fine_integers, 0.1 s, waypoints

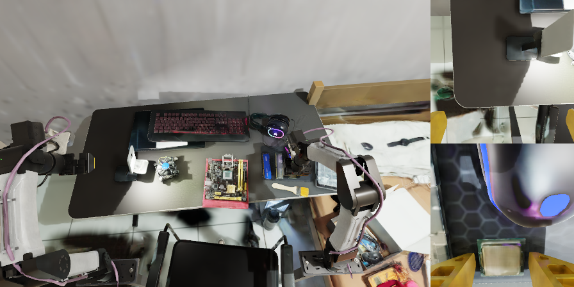R 355 -342 18, 9 -3 -100, -9 -100 2, 43. L 277 452 307, 46 2 -89, 3 -100 -1, 94. Camera -115 -6 972, 56 0 -83, -4 -100 -3
35485,-34156,1790,31139,-1410,1489,4281,27731,45205,30706,-30407,-358,-7331,9435

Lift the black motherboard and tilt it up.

35408,-33546,5551,31133,-1411,1435,4221,27726,45202,30710,-30410,-359,-7331,9440
